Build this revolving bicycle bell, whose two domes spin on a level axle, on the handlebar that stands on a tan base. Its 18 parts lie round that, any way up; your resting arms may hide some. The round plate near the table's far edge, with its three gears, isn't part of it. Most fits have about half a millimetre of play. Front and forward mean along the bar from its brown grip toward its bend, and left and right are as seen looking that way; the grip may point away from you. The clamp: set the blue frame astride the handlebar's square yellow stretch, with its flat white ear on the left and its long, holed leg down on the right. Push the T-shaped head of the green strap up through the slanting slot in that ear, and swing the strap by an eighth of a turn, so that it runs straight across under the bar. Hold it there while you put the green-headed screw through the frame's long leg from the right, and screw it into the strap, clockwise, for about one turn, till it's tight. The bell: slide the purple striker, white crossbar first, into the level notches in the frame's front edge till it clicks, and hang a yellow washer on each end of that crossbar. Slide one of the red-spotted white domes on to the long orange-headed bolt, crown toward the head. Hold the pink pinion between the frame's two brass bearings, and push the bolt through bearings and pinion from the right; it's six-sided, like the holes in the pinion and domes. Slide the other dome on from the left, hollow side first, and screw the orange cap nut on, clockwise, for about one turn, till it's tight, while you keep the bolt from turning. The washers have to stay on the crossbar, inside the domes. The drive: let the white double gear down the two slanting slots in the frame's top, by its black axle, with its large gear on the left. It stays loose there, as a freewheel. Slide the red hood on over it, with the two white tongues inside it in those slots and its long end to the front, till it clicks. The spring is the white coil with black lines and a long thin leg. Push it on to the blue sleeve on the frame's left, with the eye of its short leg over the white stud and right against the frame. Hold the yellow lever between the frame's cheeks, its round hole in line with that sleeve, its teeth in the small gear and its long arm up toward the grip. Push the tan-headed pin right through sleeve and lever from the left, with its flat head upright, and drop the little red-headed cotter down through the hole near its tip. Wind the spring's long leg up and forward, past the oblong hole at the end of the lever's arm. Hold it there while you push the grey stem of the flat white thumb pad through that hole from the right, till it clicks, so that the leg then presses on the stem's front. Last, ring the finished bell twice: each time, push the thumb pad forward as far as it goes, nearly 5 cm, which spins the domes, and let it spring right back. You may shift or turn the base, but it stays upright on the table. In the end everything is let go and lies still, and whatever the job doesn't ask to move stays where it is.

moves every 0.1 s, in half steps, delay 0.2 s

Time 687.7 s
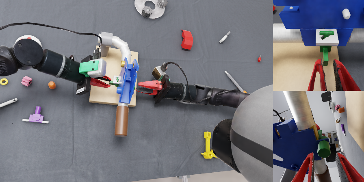C566 R537652308400494499494597477026 L515648308587550496494501400013

L487480507
L489480507
L487478507
L487478507
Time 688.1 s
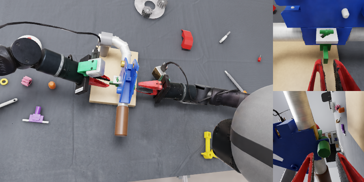C566 R537652308400494499494597477026 L514647308587550496494501400013

L487478507
L491480507
L493480508
L494480506
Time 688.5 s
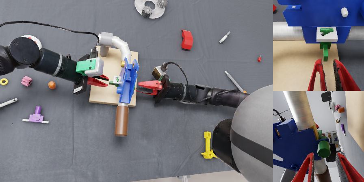C566 R537652308400494499494597477026 L513647309587550496494501400013

L494480506
L496486504
L498492502
L500496500
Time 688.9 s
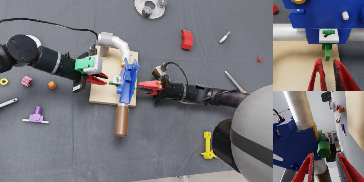C566 R537652308400494499494597477026 L512645309587549496495502400013

hold
hold
hold
L488502495496490506518
L479504490491480511518
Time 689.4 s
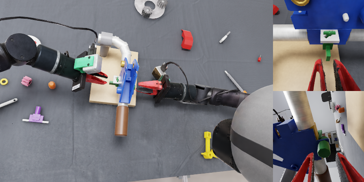C566 R537652308400494499494597477026 L512645310587549496495501400013

L475506492493480512510
L473506492493482512500
L471506492493480512500
L472504494495482512500
